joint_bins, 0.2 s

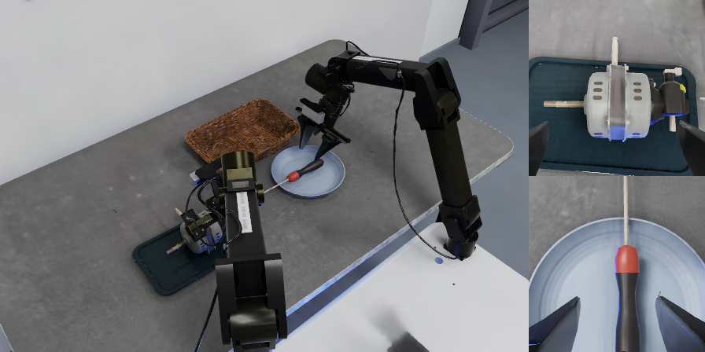R joints 5 116 101 -70 -30 -87, 398 -184 100, -1 50 -87, 100 3 1, 51. L joints -33 80 62 -37 -24 -27, 337 163 158, 64 4 -76, 4 -100 -1, 87. Camera -310 533 996, 56 -45 -70, -63 -78 0

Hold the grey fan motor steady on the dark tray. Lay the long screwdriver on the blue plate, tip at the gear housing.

done
